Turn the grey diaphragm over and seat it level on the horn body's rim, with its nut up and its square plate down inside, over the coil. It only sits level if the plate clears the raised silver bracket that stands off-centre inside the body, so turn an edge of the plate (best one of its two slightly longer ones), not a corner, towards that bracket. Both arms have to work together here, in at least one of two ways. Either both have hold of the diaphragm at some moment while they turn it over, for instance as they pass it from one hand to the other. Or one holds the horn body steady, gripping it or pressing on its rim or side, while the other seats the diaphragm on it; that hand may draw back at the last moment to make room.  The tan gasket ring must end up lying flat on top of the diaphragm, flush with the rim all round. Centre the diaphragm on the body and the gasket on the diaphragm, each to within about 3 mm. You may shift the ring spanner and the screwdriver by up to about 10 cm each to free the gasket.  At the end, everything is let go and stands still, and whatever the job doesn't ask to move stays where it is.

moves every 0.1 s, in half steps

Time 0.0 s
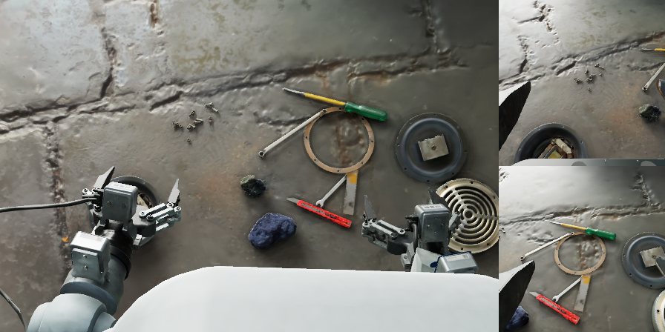C576 R558741300490559580599504510101e581664157 L460736308517555582598498481101e429665163

R507508505496500498495
R511514511492500497495
R524524524487498493490
R533536533481496492493e545542554
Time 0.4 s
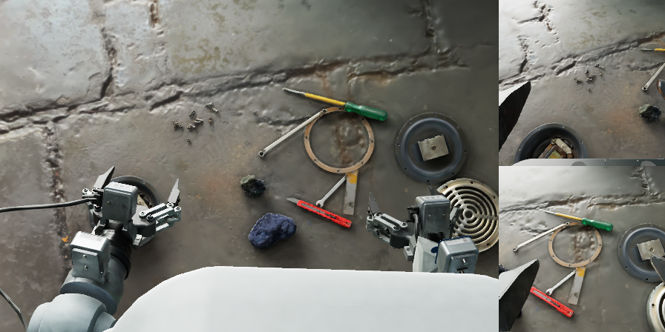C576 R561746302491566574599502511094e583668161 L460736308517555582598498481101e429665163

R540542540477496490490e551548569
R540544542477496488493
R531536535481498492500
R533538535481496492493
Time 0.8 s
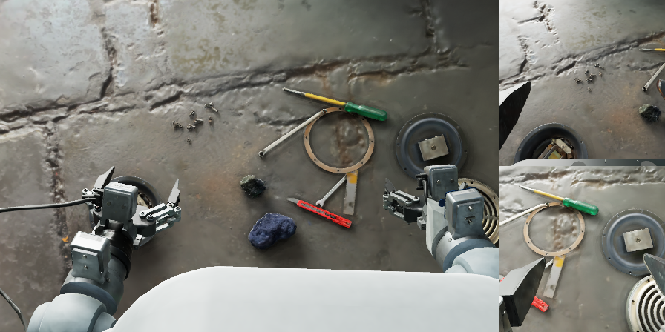C576 R568754309494578562599497513085e593676176 L460736308517555582598498481101e429665163

R536546537477496490494e662484635
R538540537479496488500e675462646
R543546530474494484493e646452659
R544550536475494486494
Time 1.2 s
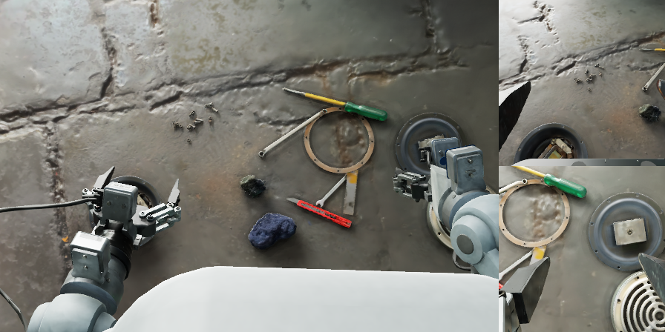C576 R575763315497588547599494516077e620670204 L460736308517555582598498481101e429665163

R540540536481494488500
R541542534479494488494e551456632
R539544530477496488495e541452637
R548534540483496488500
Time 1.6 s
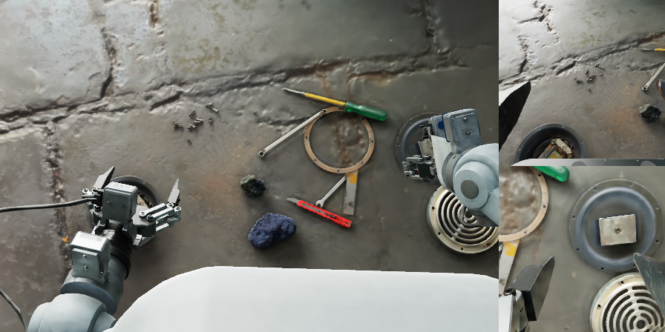C576 R581772321502595533597491520070e629663230 L460736308517555582598498481101e429665163

R528520523491498493500
R526518516491498493500
R519522510487498495500e504472568
R524516520491498493500
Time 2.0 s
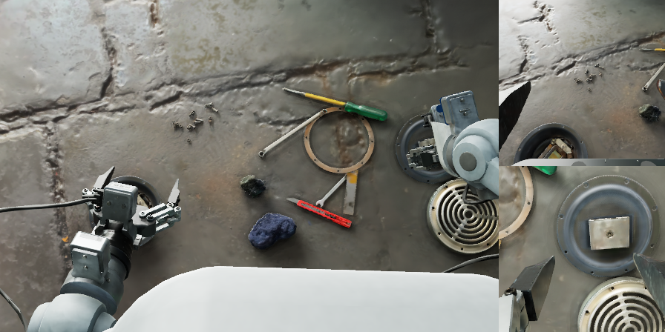C576 R585776324505597526597489523070e630659242 L460736308517555582598498481101e429665163

R524512518493500495500
R513514509494500497500e498484540
R509508509e499482536
R509506511496498496500
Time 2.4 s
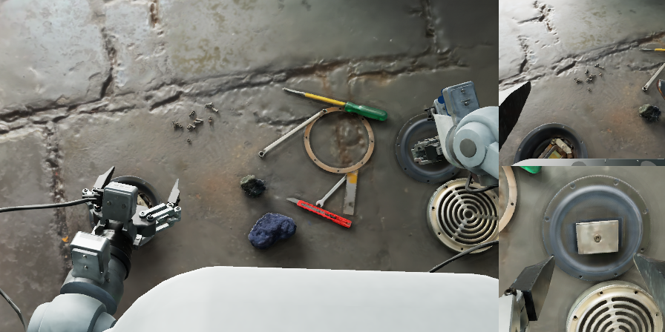C576 R588778326507597522596487523070e630655250 L460736308517555582598498481101e429665163

R509508509494498497500
R509510511496500498500
R509508507496500498500
R504504504e498486524
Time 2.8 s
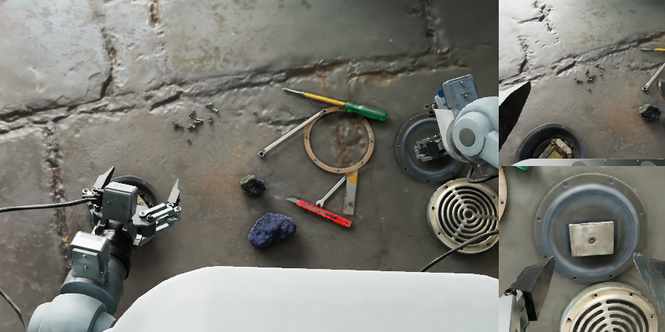C576 R589780327508598518596487524070e629655254 L460736308517555582598498481101e429665163

R500500504e500488516
hold
hold
hold
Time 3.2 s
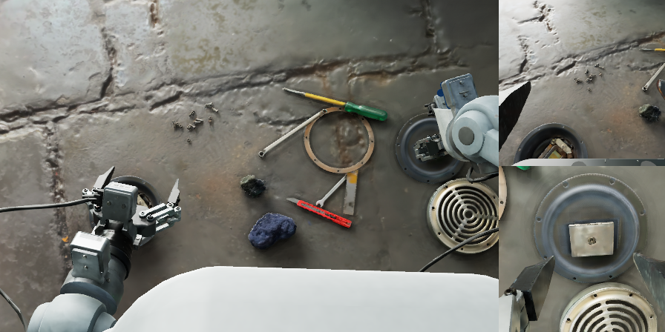C576 R589780327509598518596487524070e629653255 L460736308517555582598498481101e429665163

hold
hold
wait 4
R500508502
R500516504502498502500
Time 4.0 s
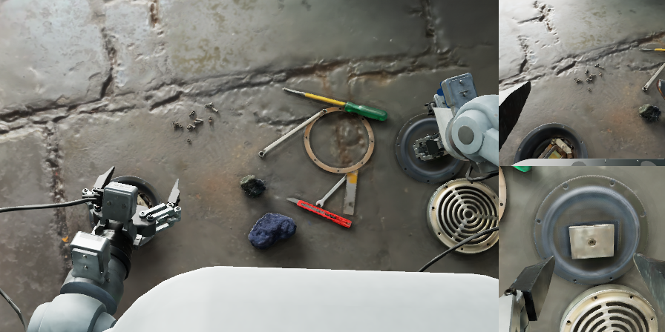C576 R589780328508598519596487525070e629653256 L460736308517555582598498481101e429665163

R503528506502498504500
R506534503e493492527
R506528499500500500500e495484531
R507518505502498500500
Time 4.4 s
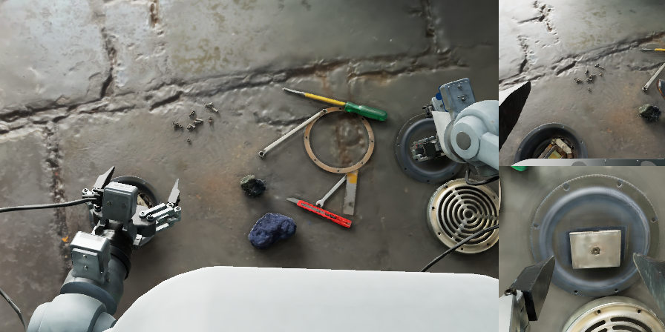C576 R589786329506598520596489525070e627653260 L460736308517555582598498481101e429665163

R505518506
R504518502500498500500
R504518500e496492518
R504514498e496488520
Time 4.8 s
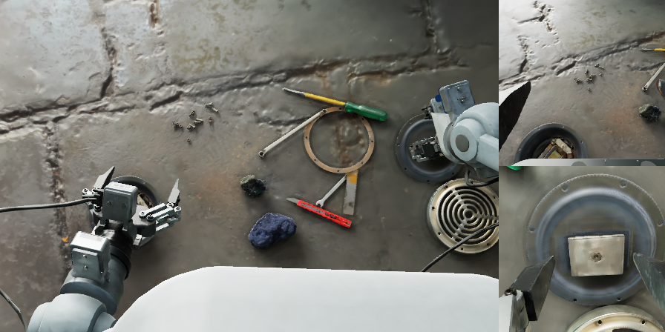C576 R589789330505598521596490526070e626653262 L460736308517555582598498481101e429665163

R504510502502498500500
R502512504
R504516500
R502510496498500500460e495496513
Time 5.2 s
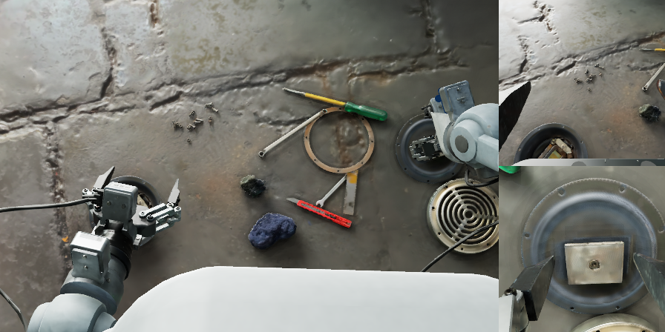C576 R589791331504598522596490526064e625653264 L460736308517555582598498481101e429665163

R501506494498500500460e497492510
R502500502500500498460
R498500502500500500460
R498500500500500500460
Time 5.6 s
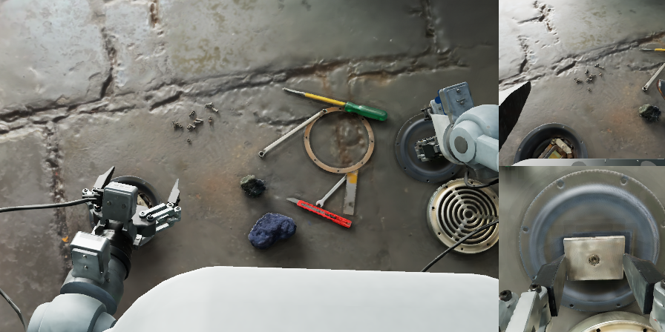C576 R590792330505598521596490526048e625652265 L460736308517555582598498481101e429665163

R500498500500500500460
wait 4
R500490500502498504490 L504500500500502498500
R500482500503496508490 L506498499497504494500
R498464500504494516490 L510498501495510490500e457498516
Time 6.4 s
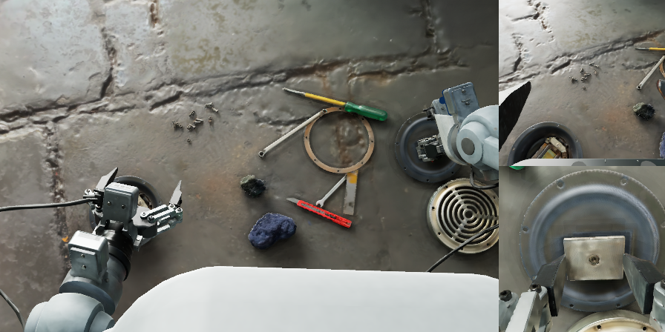C576 R589789330499598522596494528048e627649263 L461737307521556580597494479101e427665163

R492452499504494522490 L512496503495512486500e448498521
R480442496504492526490 L516494504492516483495
R465440491505488530490e532452475 L520496502490520479495
R473462495504492520490e519468490 L507496505497512490500
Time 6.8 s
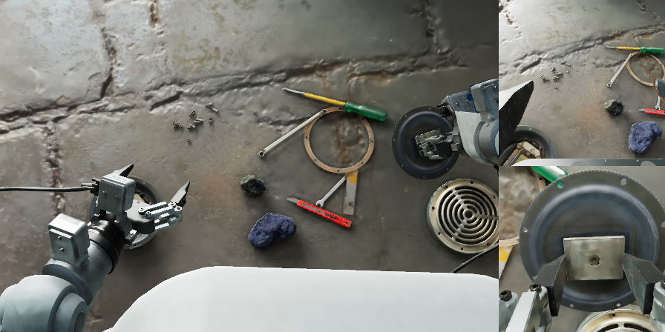C576 R584778329480595524593511534048e634641258 L466735308538556574593480468097e417665168

R471470491504494518490 L504498504495510490500
R450464483504492526490 L520498500492516481500
R462470485504492520490 L507496507495512488500
R460472486502492520490 L508500503493512489500
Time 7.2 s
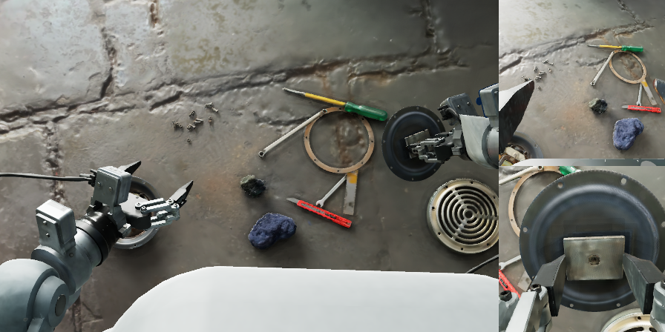C576 R576772326465590525589524540048e636638255 L469735307551555567586468461097e412666173

R446464483502492526490 L520496502492516481500
R458470486504494520490 L509500505495512486500
R458472486504492522490 L508500503495512488500
R446466481505490528490 L518498500492516483500
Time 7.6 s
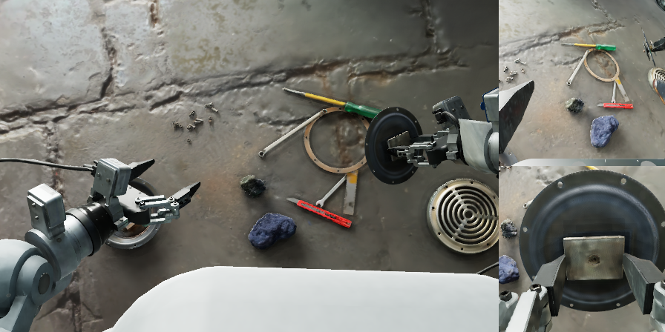C576 R565765324447581525580538546048e637637253 L474733307564550558577456453097e407668180

R462474485504494520490 L513500505493512487500e464502542
R464474483502494520490 L512502503493512487494e462502544
R448466481504490526490 L520500498492518483494
R458474486504494520490e499514488 L512502501493514487500
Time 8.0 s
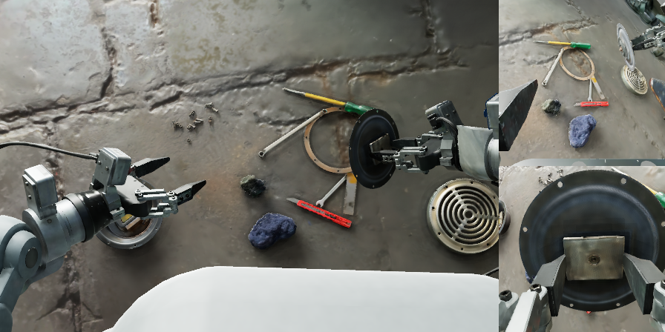C576 R555759320434571524570549552048e637638252 L477733308575545548566445448092e400669189

R460476486502494520490e499518488 L512502503493512487500
R448466483503490528490 L520498500490516481500
R459474488504492522490 L514502503493512485500e471500551
R456474486504494520490 L513502505493512487500e471500553
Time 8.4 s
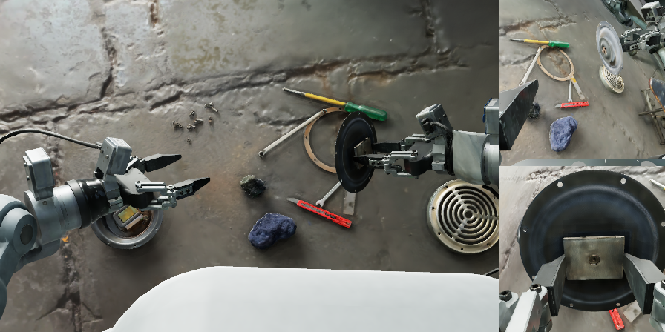C576 R546753317422559521559558557048e637641251 L481732308585537538553435446091e396671198

R446466483504492526490 L520502496490518483500
R454472484502492522490 L514500503493512487500
R456474486502492522490 L513504505493512487500
R450466485504492526490 L520498500492516481500e490510561
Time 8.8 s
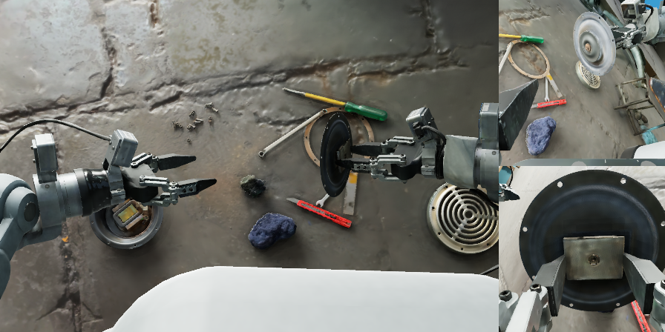C576 R536746314412544517544565562048e635644252 L486730307592528526538426444091e395673208

R454474484504494522490 L513502505493512487500e487504555
R456474484502494522490 L512506501493514487495
R450466485502492526490 L518498500492516481495
R456472486504492522490e482534500 L513504505493512487500
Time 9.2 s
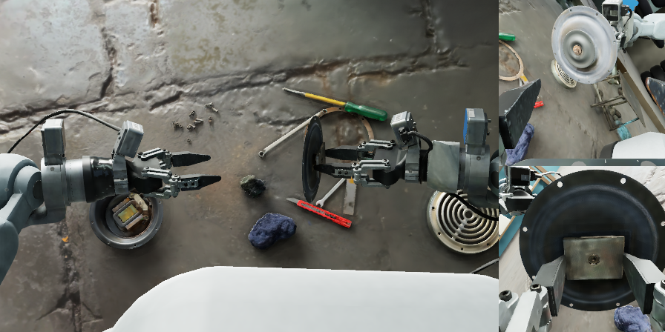C576 R526739311405528513529570566048e631650254 L489730307597517515523420445087e395676219

R458476486504492520490e482536498 L514504503493512489500
R459474488504494522490 L516500500493514487500e503506556
R457472488502494522490 L514500503493512487500e501502556
R475486492501496512490 L506506501495508494500
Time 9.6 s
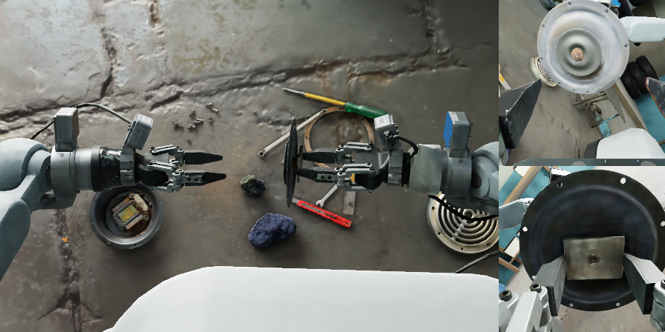C576 R518734308401514508516571568048e628656255 L492729307599509505510416447087e396678228

R484490496501498508490 L504506502495506494500
R481486494501496510490 L508500499497506492500
R477486492501496512490 L508502501497504494500e497494530
R481488494503498510490 L506502501498504496500e491490531
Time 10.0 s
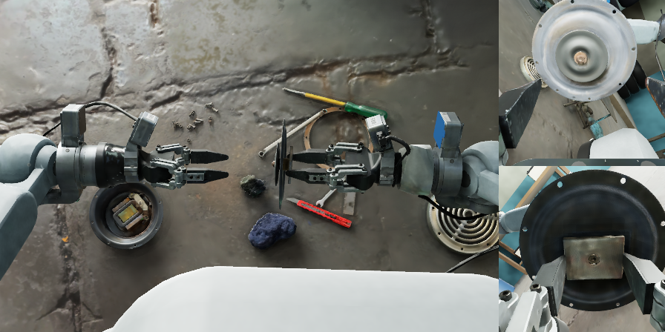C576 R514731307400507506509571570048e625658256 L494729307600504502504414449087e397678233

R487492495501498508490 L502504500498506498500
R490494497 L502500500
R490494497500500504490 L502502502498502498500
R489492495501498506490 L504502500498504496500e496494524
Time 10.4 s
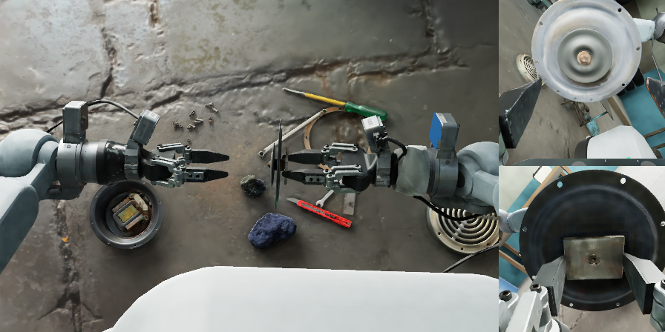C576 R512730306400504505506571570048e624660256 L494729307600502499501414450087e397678236

R485490493501498508490 L506502499498504496500e495490529
R490494497 L502504498
R496498498
hold
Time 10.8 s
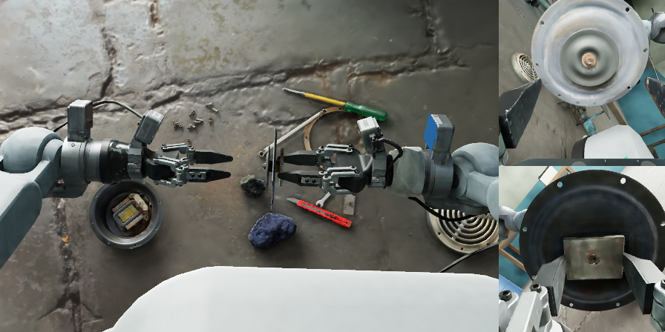C576 R511729306400501504504571570048e623661257 L495729307600501498499413450087e396677239

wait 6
L508500501
L518500500500500498500
L532498501
L540498500500502496500
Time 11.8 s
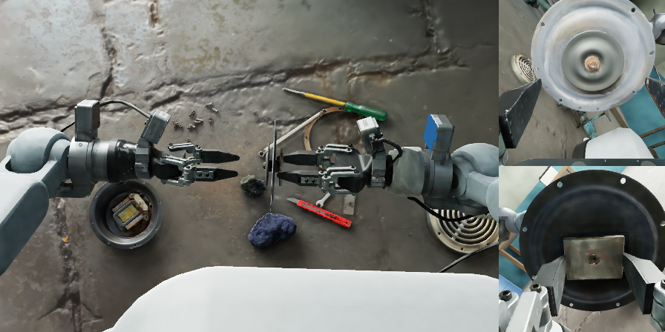C576 R511729306400501504504571570048e623661257 L499729307600500498499413451087e397678240

L530496499e504500516
L524500498e498496516
L520504496
L522498498
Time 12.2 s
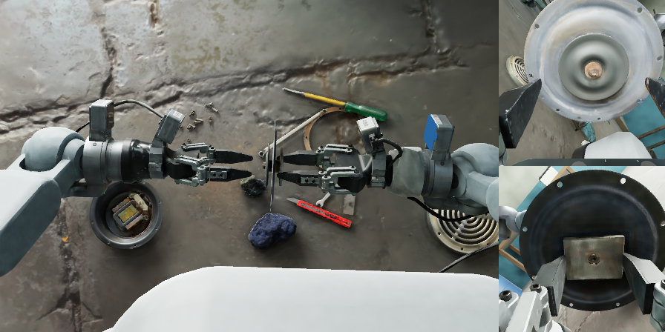C576 R511729306400501504504571570048e623661257 L503729307600499497498413451087e398678242

L520496500
L518498498
L518498498
L518498498e501498510
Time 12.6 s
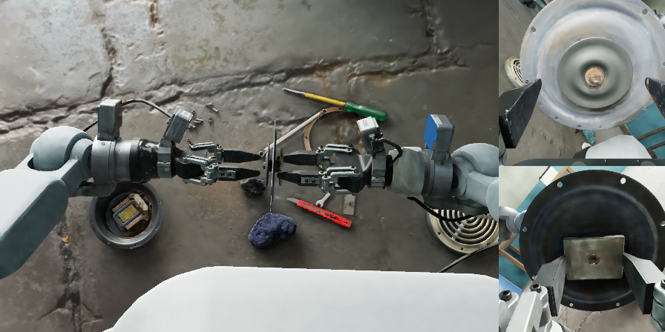C576 R511729306400501504504571570048e623661257 L506729307600499497497413451087e399679243

L518498498e499496512
L512498497500502498460
L504498498500500498460
L502500500500500500460
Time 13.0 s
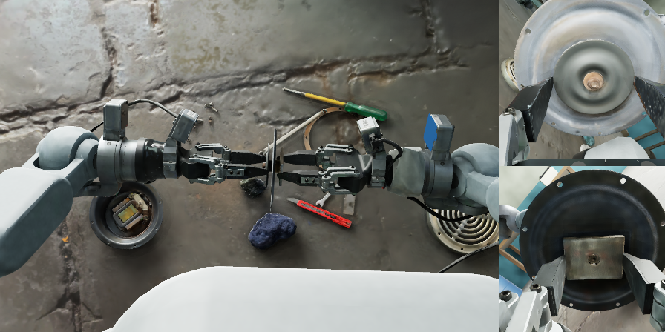C576 R511729306400501504504571570048e623661257 L508729307600498497496413451068e399679244

L502500500500500500460
L502500498500500500460
L502500498500500500460
hold
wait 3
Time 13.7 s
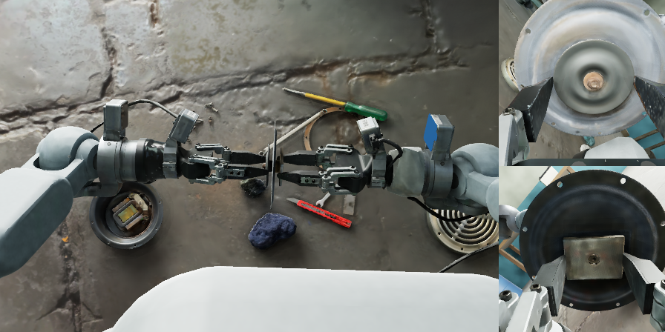C576 R511729306400501504504571570048e623661257 L508729307600498497497413451068e399679244

R500500500500500500522
R500500500500500500522
R500500500500500500519
R500500500500500500506
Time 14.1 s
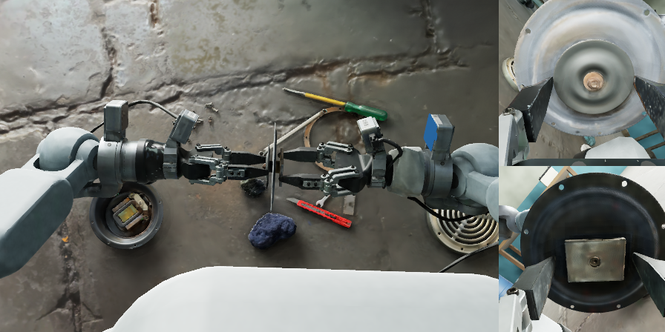C576 R511729306400501504504571570069e623661257 L508729307600498497497413451068e399679244

hold
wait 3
R506500499498502498500
R510500499493504495500
R524502498487510489500 L496504500500500504490
